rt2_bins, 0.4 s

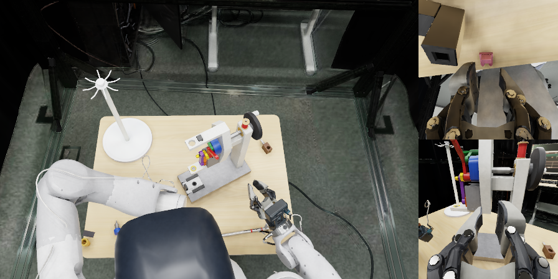R 351 -210 260, 79 53 29, 55 -83 1, 18. L 215 64 42, -27 4 -96, -17 -98 1, 30. Camera 17 -44 1255, 44 -3 -90, -1 -100 2

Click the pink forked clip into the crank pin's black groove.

0 128 128 128 128 128 128 217 125 128 119 127 129 127 194
